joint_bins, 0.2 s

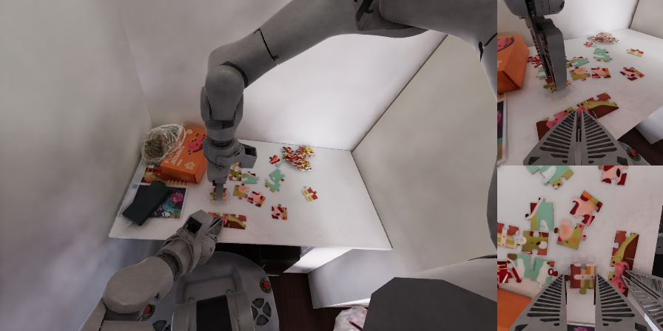R joints 60 -12 -133 -104 -83 49 -5, 401 -45 43, 0 0 -100, -100 10 0, 51. L joints 102 -1 22 -141 39 35 -35, 304 -35 18, 59 -50 -64, -65 -76 -1, 5. Base. Head -14 52. Camera 54 9 625, 59 -23 -77, -19 -97 15

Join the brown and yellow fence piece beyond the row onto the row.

136 126 131 124 131 131 125 103 128 128 128 128 128 128 128 13 128 128 128 128 128
